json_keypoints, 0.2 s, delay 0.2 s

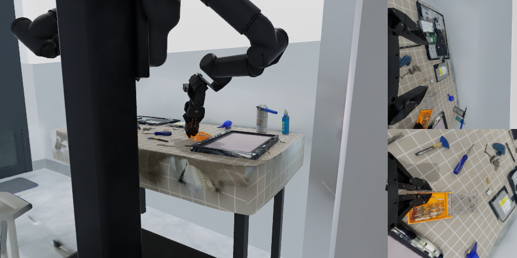R 233 -40 24, 27 34 -90, 79 -61 1, 9. L 266 335 257, 80 -20 -57, -24 -97 0, 108. Camera -715 -698 253, 81 55 -18, 56 -83 0
{"right": {"points": [201.3, -81.0, 132.5, 221.6, -31.4, 24.1, 244.9, -49.2, 24.3]}, "left": {"points": [170.6, 359.1, 325.8, 250.4, 272.7, 257.4, 281.6, 396.8, 256.9]}}

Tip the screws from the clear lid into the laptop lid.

{"right": {"points": [199.5, -80.4, 130.6, 219.4, -30.6, 22.3, 242.8, -48.6, 22.3]}}
